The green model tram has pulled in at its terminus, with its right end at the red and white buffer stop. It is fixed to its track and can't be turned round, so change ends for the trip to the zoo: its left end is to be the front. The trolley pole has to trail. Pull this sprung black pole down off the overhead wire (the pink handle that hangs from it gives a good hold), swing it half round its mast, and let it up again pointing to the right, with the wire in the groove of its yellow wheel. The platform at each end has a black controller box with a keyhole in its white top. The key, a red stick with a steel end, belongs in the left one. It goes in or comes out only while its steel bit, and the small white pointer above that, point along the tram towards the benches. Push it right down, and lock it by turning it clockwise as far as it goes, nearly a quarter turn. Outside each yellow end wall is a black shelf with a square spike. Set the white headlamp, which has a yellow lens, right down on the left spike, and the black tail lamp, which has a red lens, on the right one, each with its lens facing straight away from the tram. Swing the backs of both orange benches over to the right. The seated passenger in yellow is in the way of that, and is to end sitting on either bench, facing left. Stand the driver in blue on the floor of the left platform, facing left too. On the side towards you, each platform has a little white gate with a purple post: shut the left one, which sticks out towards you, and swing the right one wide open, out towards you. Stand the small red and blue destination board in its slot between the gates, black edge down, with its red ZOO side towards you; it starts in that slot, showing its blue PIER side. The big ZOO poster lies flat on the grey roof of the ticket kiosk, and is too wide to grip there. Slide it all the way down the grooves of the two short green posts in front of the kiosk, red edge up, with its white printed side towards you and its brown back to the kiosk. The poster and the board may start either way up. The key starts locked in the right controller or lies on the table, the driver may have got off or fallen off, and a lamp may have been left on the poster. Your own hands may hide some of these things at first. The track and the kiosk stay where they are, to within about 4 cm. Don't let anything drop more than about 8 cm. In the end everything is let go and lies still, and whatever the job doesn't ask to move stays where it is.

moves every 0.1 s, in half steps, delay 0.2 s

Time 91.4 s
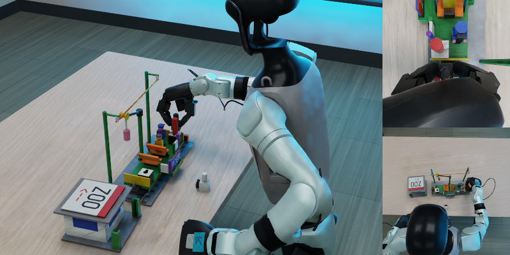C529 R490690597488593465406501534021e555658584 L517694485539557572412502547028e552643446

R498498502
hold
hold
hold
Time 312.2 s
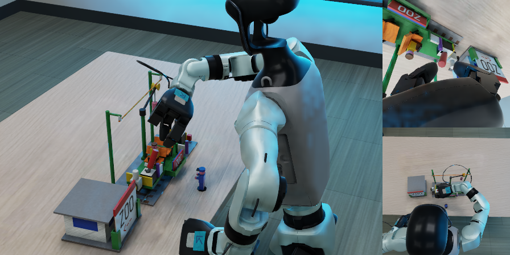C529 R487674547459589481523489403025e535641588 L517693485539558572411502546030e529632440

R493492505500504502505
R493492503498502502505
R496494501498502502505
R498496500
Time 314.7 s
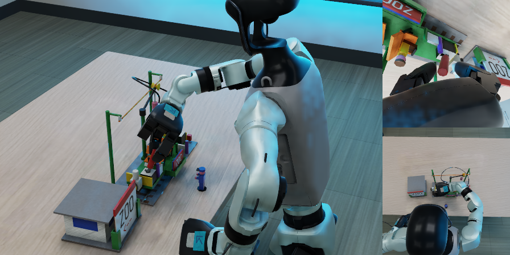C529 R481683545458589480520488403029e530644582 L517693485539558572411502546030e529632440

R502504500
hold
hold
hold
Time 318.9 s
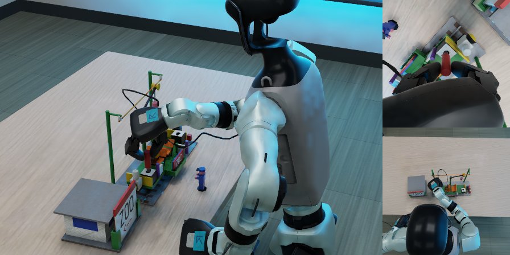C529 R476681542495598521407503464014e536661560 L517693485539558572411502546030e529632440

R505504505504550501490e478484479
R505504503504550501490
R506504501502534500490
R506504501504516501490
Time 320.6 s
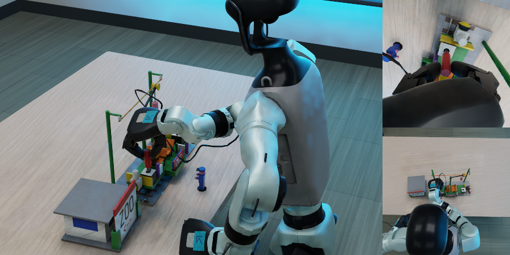C529 R475681542502597524400501505014e532659552 L517693485539558572411502546030e529632440

R500516500e492494511
R500516498e489492512
R499516496
R500516498
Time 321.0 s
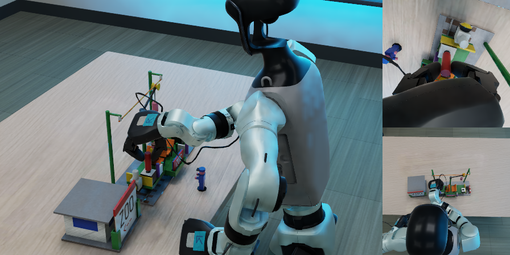C529 R476684542503597524400502505014e532659553 L517693485539558572411502546030e529632440

R498514500
R500500500500500500490
R500500500
R502500500
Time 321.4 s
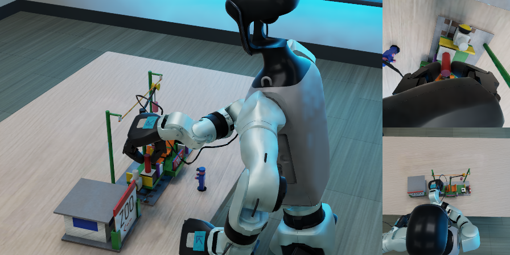C529 R475685542501597524400500505014e532659553 L517693485539558572411502546030e529632440

hold
hold
R500498500500500500518
R500498500500500500518
R500498500500500500515
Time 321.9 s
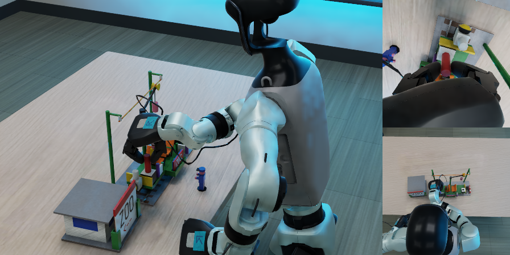C529 R475685542501597524400500505014e532659553 L517693485539558572411502546030e529632440

R494494499501498504510
R495494497499498504508
R495494497499498504506
R496496497500498502505
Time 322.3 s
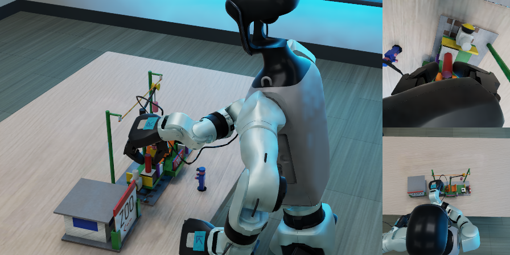C529 R476686543504597524400502506022e532659554 L517693485539558572411502546030e529632440

R496496497500500502505
R498496498500500502505
R498496500500500502505
R500498502500500500505
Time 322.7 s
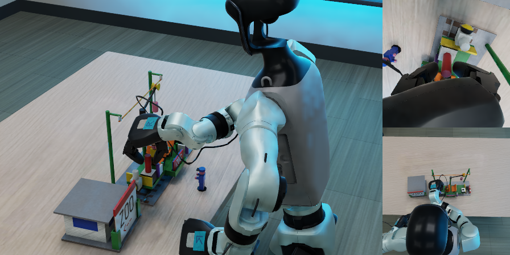C529 R476685542503597524400502505023e532659553 L517693485539558572411502546030e529632440

R500500502500500500505
R500500502500500500505
R500500502500500500505
R500500500500470500505
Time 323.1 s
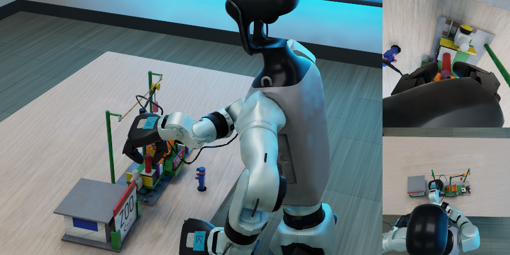C529 R476685542502597524400501505023e532659555 L517693485539558572411502546030e529632440

R500498500500440500505
R502500492500418500505
R504500480496410497505
R507502477495408497505
R506502481495410497500
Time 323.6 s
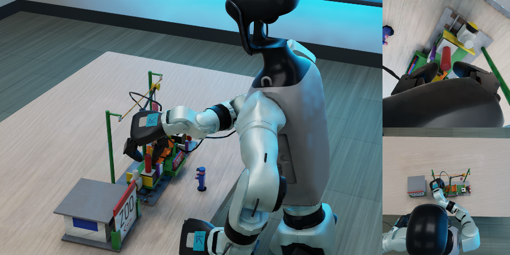C529 R475685545494597525404501473023e534659564 L517693485539558572411502546030e529632440

R504498482495410497500
R505498487495412497500
R508502491495412495500
R509506494495414493500
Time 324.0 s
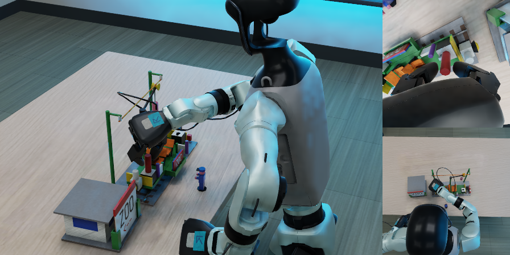C529 R476685543482597518432501427023e534654575 L517693485539558572411502546030e529632440

R509506496496444491500
R510506500494476491500
R505502503493498495500
R500496502494502499500
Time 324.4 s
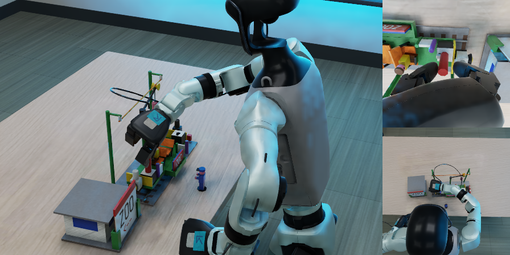C529 R477685542478597509469502405023e529646578 L517693485539558572411502546030e529632440

R497496505
R497496504
R497496504
R498496502
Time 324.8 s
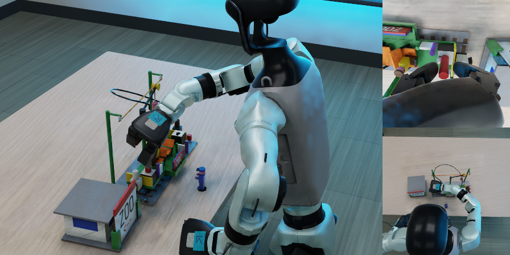C529 R477685542479597508471501404023e529646579 L517693485539558572411502546030e529632440

hold
hold
hold
R500500500500500500475
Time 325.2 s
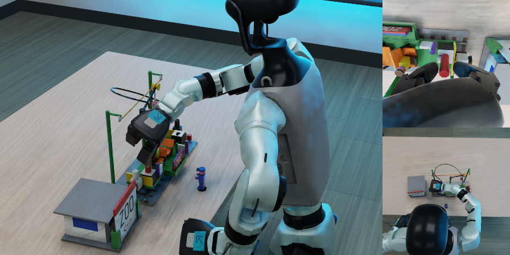C529 R477685542479598507470500405023e529646579 L517693485539558572411502546030e529632440

R500500500500500500475
R500500500500500500482
R500500500500500500489
R500502500500500500489
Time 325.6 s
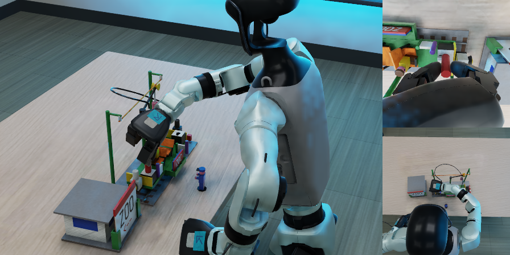C529 R477685542479598507470500405014e530646579 L517693485539558572411502546030e529632440

R500500500500500500489
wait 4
R500500500500518500490
R500500500500534500490
R500500502500546500490
R500500502502548500490
R500500502502548498490
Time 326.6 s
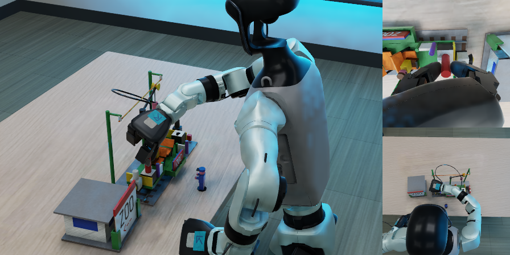C529 R477685542480598508458499409013e531649578 L517693485539558572411502546030e529632440

R500500502504546501490
R502500502504546501490
R502500502504548501490
R502500502504548501490
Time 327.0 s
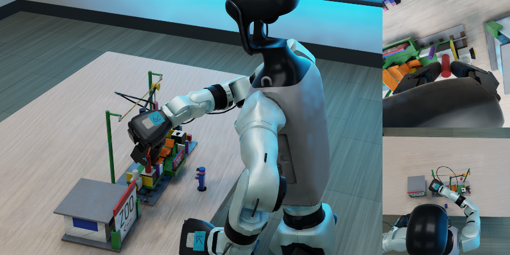C529 R477685542484598513434500425013e534654576 L517693485539558572411502546030e529632440

R501500504504550501490
R501500506504548501490
R503500507506548501490
R503502507506532501490
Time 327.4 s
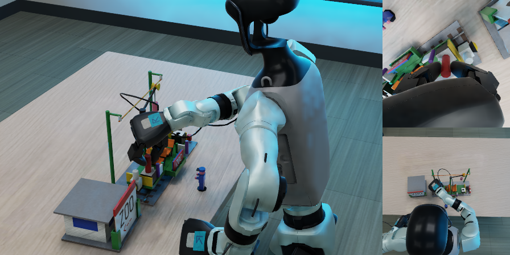C529 R477685542489598517417500444013e536658571 L517693485539558572411502546030e529632440

R503502507506516501490
R502502502506502501490
R502502502506502499490
R502502502506502499490
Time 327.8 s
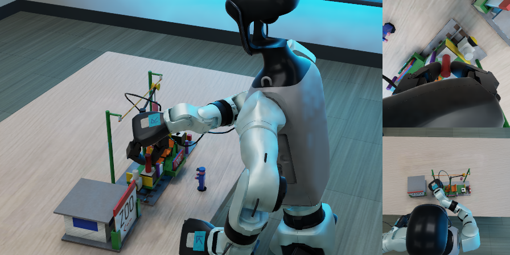C529 R476684542493598519408500462013e535659566 L517693485539558572411502546030e529632440

R504502503506500501490
hold
hold
R502502498500508498490
